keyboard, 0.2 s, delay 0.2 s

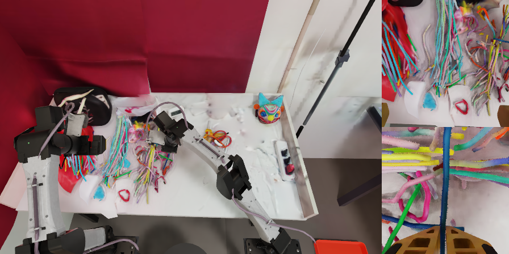R -128 891 510, -31 92 26, 14 -23 96, 3. L -373 671 391, 2 87 49, 100 -2 -1, 94. Camera 981, -2 83 56, 100 2 0

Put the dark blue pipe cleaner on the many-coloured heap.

R> s1 x3
